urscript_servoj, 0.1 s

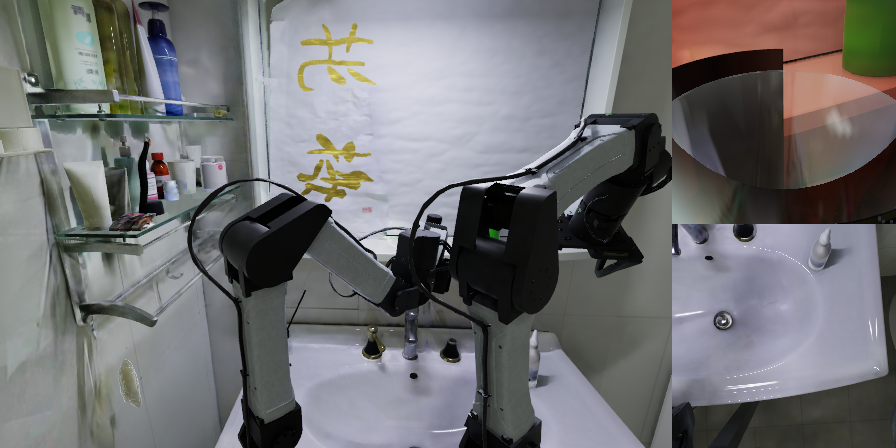R joints -54 78 97 -91 -21 -48, 194 -326 419, 46 -1 -89, -6 -100 -1, 98. L joints -51 89 46 36 -35 3, 358 -121 359, 96 -26 -11, -28 -95 -12, 69. Camera -402 19 665, 96 7 -28, 7 -100 -1
servoj([-0.9471, 1.3654, 1.6890, -1.5932, -0.3745, -0.8341]) # right
rq_move(0) # right
servoj([-0.8821, 1.5562, 0.8024, 0.6211, -0.6073, 0.0443]) # left
rq_move(76) # left

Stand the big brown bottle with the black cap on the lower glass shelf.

servoj([-0.8267, 1.4245, 0.8925, 0.5366, -0.9097, 0.0195]) # left
rq_move(182) # left
